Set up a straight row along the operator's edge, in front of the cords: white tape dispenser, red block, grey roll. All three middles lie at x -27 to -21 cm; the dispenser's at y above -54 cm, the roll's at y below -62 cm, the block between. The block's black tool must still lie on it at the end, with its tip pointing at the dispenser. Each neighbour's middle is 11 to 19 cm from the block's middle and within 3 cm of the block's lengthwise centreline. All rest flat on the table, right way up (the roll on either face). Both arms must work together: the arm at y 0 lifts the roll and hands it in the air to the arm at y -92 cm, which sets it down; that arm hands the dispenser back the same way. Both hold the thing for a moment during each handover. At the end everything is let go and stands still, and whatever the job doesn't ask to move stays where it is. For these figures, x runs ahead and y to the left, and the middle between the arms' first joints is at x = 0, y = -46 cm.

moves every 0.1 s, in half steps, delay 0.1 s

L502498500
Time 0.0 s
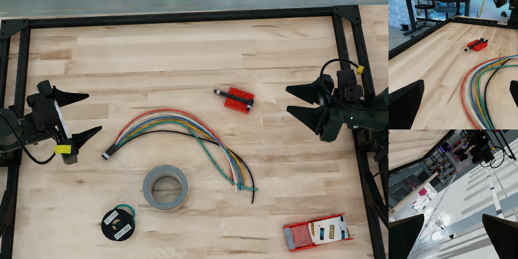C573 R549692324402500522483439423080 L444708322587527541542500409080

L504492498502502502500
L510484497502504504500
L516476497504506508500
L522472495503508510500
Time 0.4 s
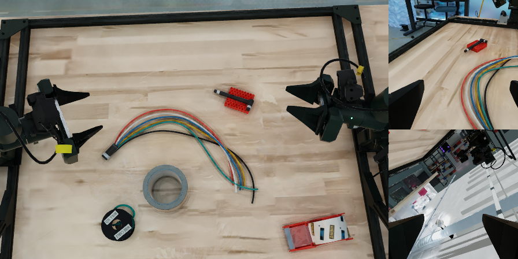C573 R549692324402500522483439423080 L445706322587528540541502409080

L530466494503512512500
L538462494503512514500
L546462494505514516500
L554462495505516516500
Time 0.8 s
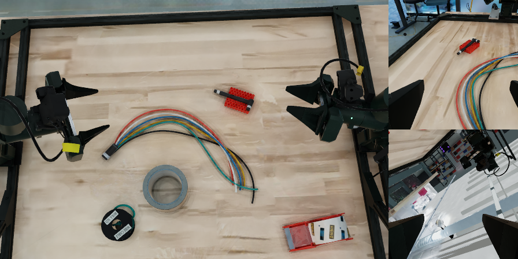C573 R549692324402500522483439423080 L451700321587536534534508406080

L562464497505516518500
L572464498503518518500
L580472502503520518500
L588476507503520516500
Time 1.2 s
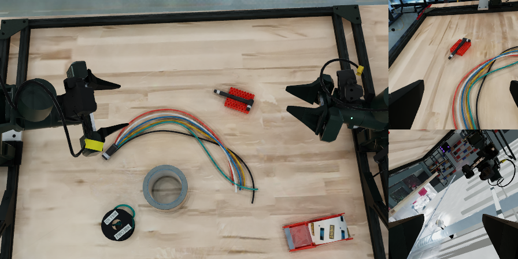C573 R549692324402500522483439423080 L465694321585547526521515403080

L594486509501522518500
L595496513501522518500
L597506519499522516500
L599516523497522514500
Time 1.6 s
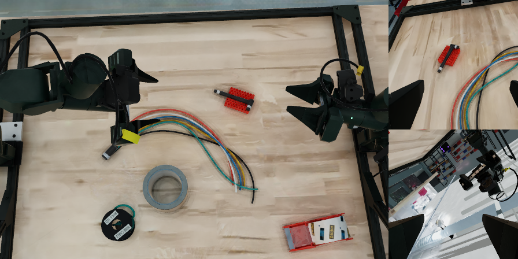C573 R549692324402500522483439423080 L486693324580558512503517401080

L599526527497520514500
L595538527495522514500
L589546531495520512500
L580552532493520510500
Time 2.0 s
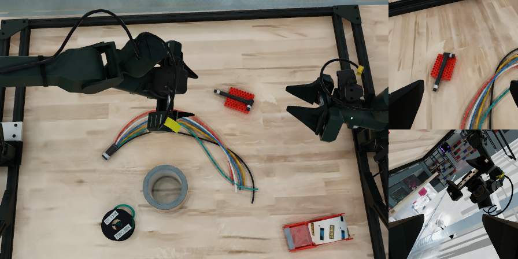C573 R549692324402500522483439423080 L504701329575566498487512402080

L574558534494518508500
L566560534494518508500
L556562533494516506500
L549560529494516504500
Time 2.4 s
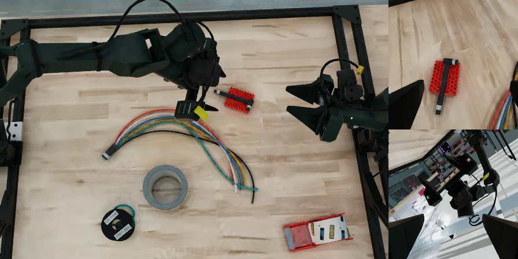C573 R549692324402500522483439423080 L516712335571570488476508403080

L541558524494514504500
L533552522494512502500
L525546519494510502500
L519538515496508502500
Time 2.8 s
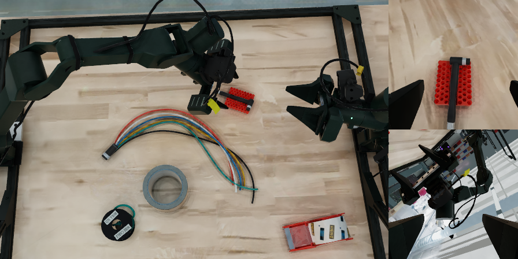C573 R549692324402500522483439423080 L524724340568570479468502405080

L513526511
L508514506498502500500
L502506502
hold
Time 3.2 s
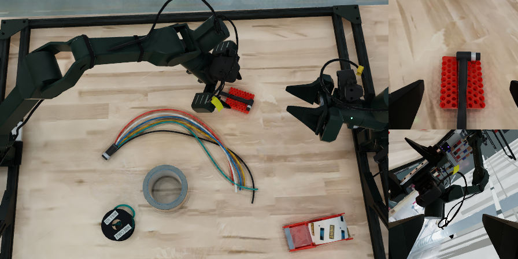C573 R549692324402500522483439423080 L526729342567571476465500406080

hold
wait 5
L506506498500500498494
L512514499500500498494
L514522501500500498493
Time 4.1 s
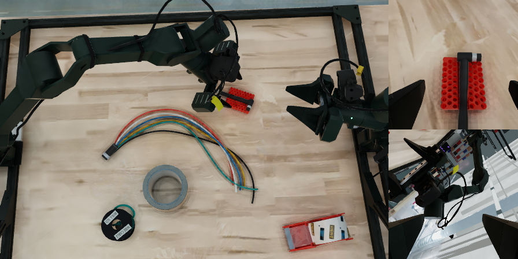C573 R549692324402500522483439423080 L527730342567570475465501406075

L516524499
L514524499
L514524497
L512524497
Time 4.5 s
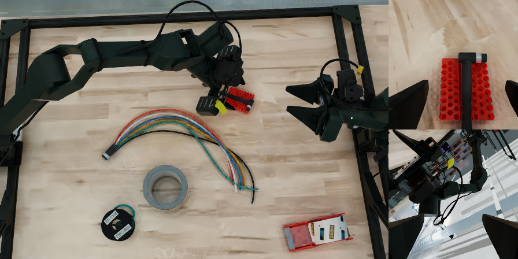C573 R549692324402500522483439423080 L529734341567569475465501407072

L512524497
L510518499
L508514500
L504508500500498500460
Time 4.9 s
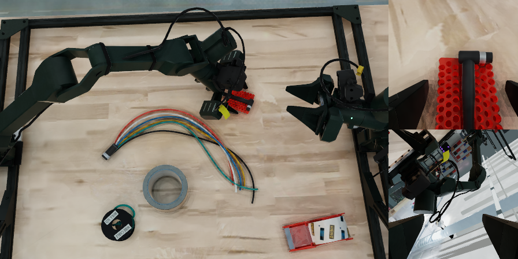C573 R549692324402500522483439423080 L531738341567570475464501407072

L500504502500498500460
L500500502500498500460
L500500502500498500460
L500500502500500500460
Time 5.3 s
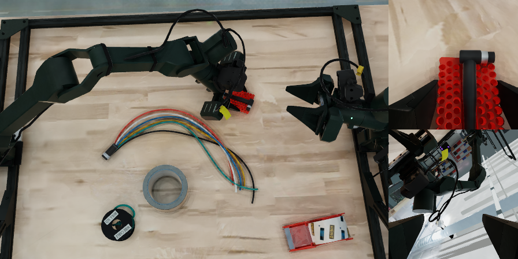C573 R549692324402500522483439423080 L531739341568569476465501406053

L500500500500500500460
L500486502
L500474500
L495452484500500502490
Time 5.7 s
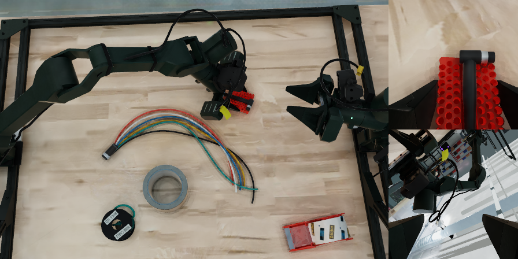C573 R549692324402500522483439423080 L531738341567570475465500406053

L490434467500498502490
L481434449498496504490
L475442441498494504490
L478458455498494504490
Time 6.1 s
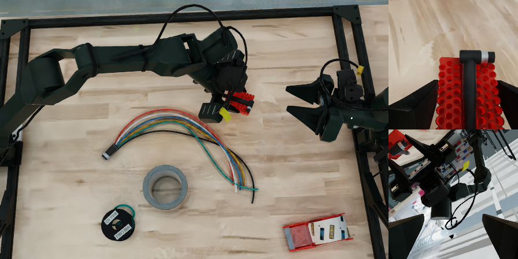C573 R549692324402500522483439423080 L529726334566571477467499406053

L486472465
L493486486
L498494496
hold
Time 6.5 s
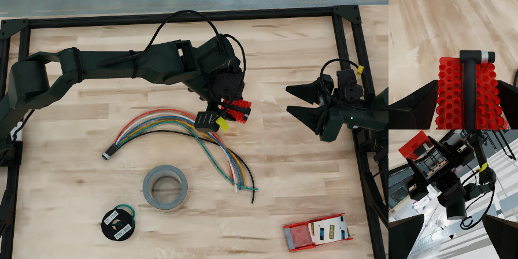C573 R549692324402500522483439423080 L526721328566572477469499405053

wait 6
R498502496500498498500
R495506484498492492500
R492512466495484484500
R493516448493478476500
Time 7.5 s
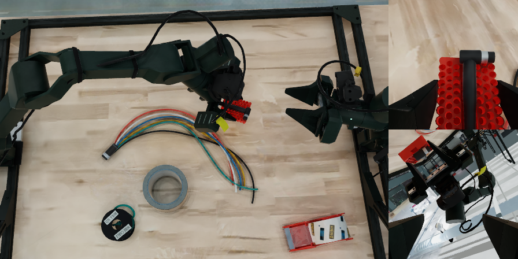C573 R548693321402506516483438423080 L526721328566572477469498405053

R494524432494472466500
R496528418496466460500
R505532408498462454500
R515536401503458448500
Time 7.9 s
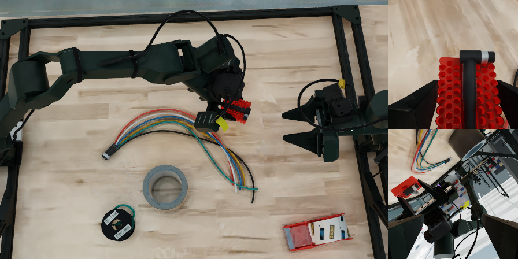C573 R548698305406533494485440421080 L526721328566572477469499405053

R528536395507456444500
R540536394511456444500
R551536397517456445500
R561534403523458449500
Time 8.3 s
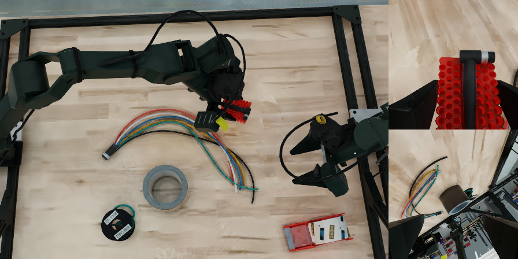C573 R554705287427563474488450414080 L526721328566572477469499405053

R571532412531458452500
R576530422534460456500
R577524436536464462500
R577522448536468468500
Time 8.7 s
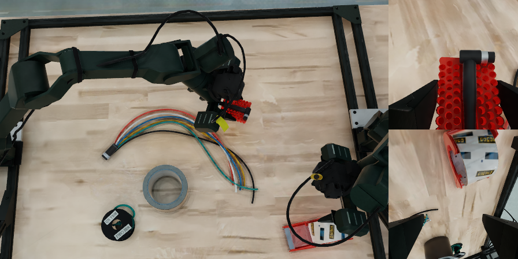C573 R568712270461589474500472404080 L526721328566572477469499405053

R572518460535472474500
R562514469531474480500
R551510477527480485500
R539508484520486491500
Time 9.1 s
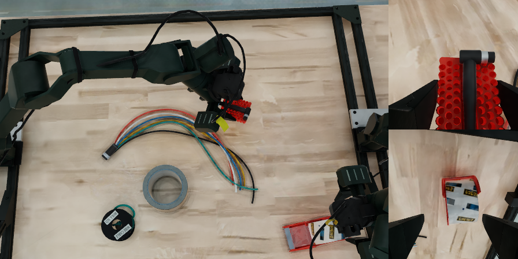C573 R582715262481598491516494402080 L526721328566572477469499405053

R522504491512490495500
R506500498
hold
hold
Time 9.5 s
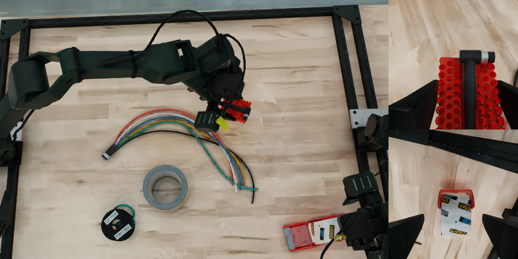C573 R586716261485599497521500402080 L526721328566572477469499405053

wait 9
L507502488500498502490
L522508457500494504490
L542516416502490508490
L555524373502484508490
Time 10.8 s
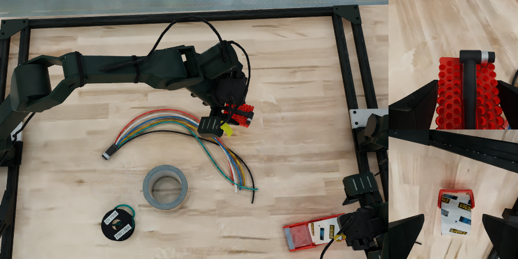C573 R586716261485599497521500402080 L530723321565574480473498404053

L557524339504480506490
L548524314502476502490
L535522300502474498490
L517516297500474494490
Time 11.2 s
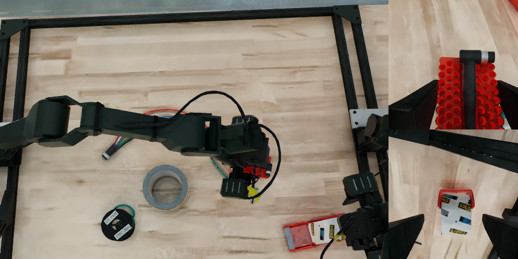C573 R586716261485599497521500402080 L539727290565576491485501401053

L500510308499476490490
L489504331495480488490
L483502371495484488490
L486500423496490492490
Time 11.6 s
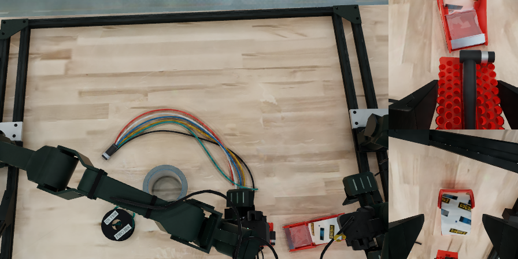C573 R586716261485599497521500402080 L538730253570571500499501400053

L495498472500494496490
hold
L502498504
hold
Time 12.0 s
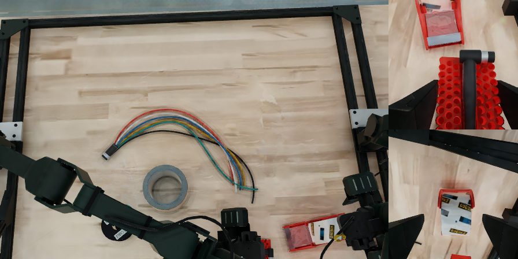C573 R586716261485599497521500402080 L537730246572569503503501400053

hold
hold
hold
R502510498
R500520498
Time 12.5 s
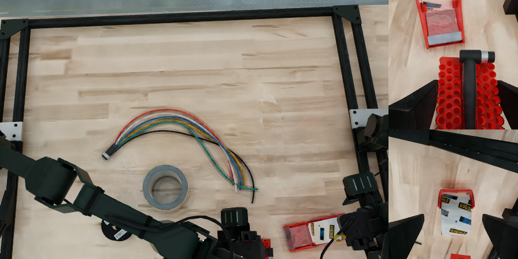C573 R586716261485599497522500402080 L537730246572569503503501400053

R500526496
R500526496
R500526498
R500526498
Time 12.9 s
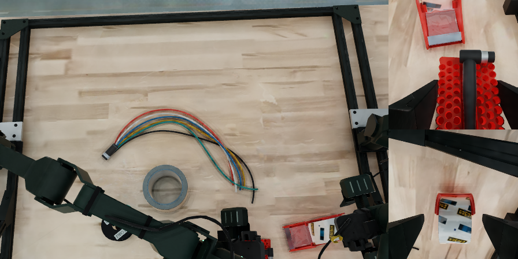C573 R586720260485599497522500402080 L537730246572569503503501400053

R500528498500500502500
R500528498
R500528500 L500510498
R500526500 L502522498
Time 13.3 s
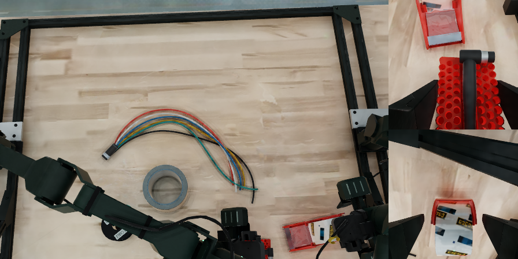C573 R586726260484599497522500402080 L537730246572569503503501400053

R500528500 L502530500
R500528500 L500534502
R498524500 L502530502
R500524500 L502530502
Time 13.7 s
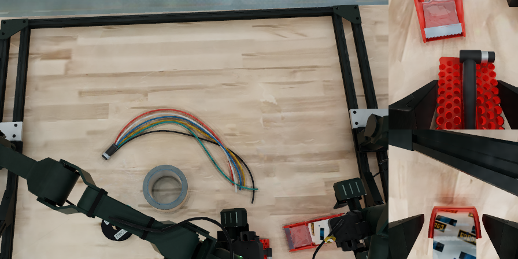C573 R586732260484599497522500402080 L537735246572569503503501400053

R500518500 L500526500
R500516500 L500522502
R500508500500500500460 L500512500498502500518
R500502500500500500460 L500506500498502500518
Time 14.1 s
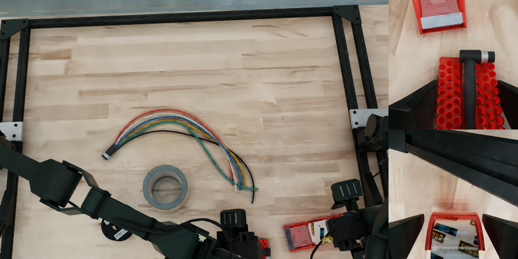C573 R586734260484599497522500402074 L537739246572569503503501400053

R500500500500500500460 L500504502500500502516
R500500500500500500460 L500504502
R500500500500500500460 L498504502
R500500500500500500460 L498508502
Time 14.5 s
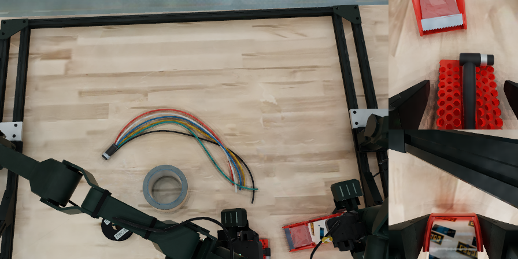C573 R586735260484599497522500402059 L537738246572569502503500400069

L498506502
R500492500 L494484500
R500482500 L484472501
R482462503498504500490 L472440509500500496500
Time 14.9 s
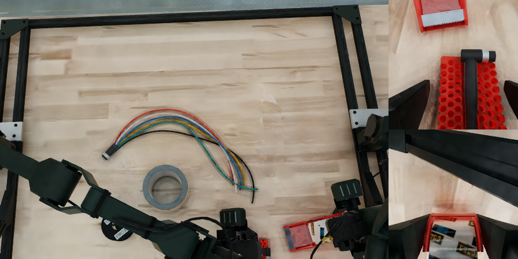C573 R586733260485599497522501402059 L536737247572569502503501400069

R462446506498506500490 L465422520
R435434511500510500490 L464410534500500492500
R417432514500514500490 L468404546501500490500
R407430515500516500490 L469404552501500490500
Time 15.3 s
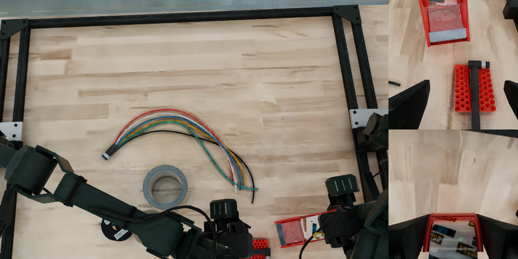C573 R577723262484599497516500401059 L530722251575566502503500400069

R407432515500514502490 L469402552501500490500
R413434515500514502490 L469408548501500490509
R417438516500514500490 L472414547502500492509
R439454511500510500490 L478438531500500494507
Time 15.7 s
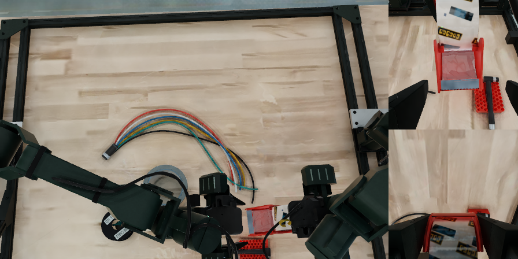C573 R559710264484599499506500400059 L525702262579561503503500400075

R460470506500506500490 L485458519
R482488501 L491484510
R494496500 L496496502
hold
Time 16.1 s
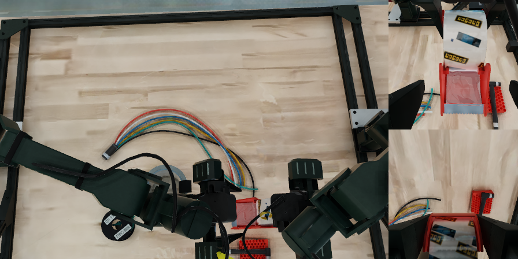C573 R551705266484599499502500400059 L523694265581559503503500400079

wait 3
L504508500
L510514499500498498500
L514518497
L514516499
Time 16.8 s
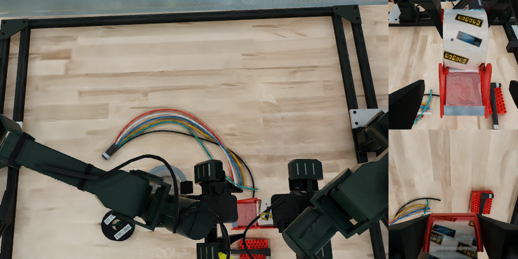C573 R551705266484599499502500400059 L524696265581559503503500400079

L512512499
L512510499
L512510501
L510512501
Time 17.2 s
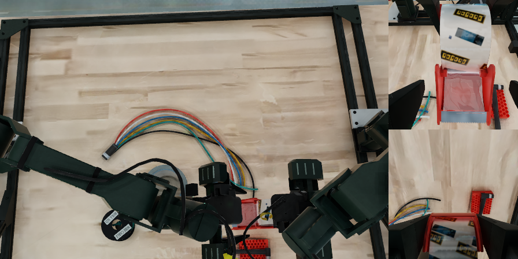C573 R551705266484599499502500400059 L526699265581558503504500400079

L508508498
L508506498500498500495
L508508500500498500495
L508508502
